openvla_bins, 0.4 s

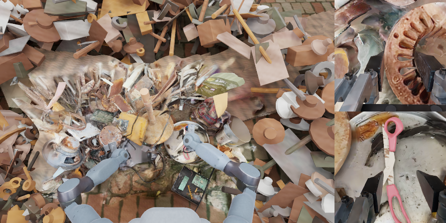R 151 182 1486, 4 6 100, 99 9 -5, 45. L -460 321 1470, -61 18 77, 75 -18 64, 37. Camera 1551, 0 -47 -88

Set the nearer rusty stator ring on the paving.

128 128 128 128 128 128 115 153 143 99 129 129 128 0
